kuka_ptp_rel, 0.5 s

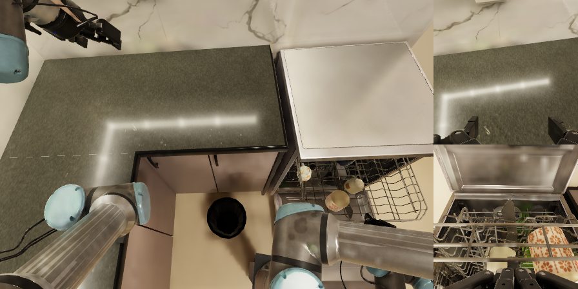R joints -4 -26 125 -175 -45 -110, 361 -637 626, 69 25 -68, -34 94 0, 0. L joints -75 -55 -112 -77 84 -168, 383 302 1280, 45 10 -89, 19 -98 -1, 88. Camera 33 -155 1662, 40 21 -89, 33 -94 -7

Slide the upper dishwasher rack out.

R: PTP_REL {A1 -3.98, A2 -1.03, A3 0.23, A4 4.45, A5 -1.23, A6 -5.26}
R: GRIP(0.0)
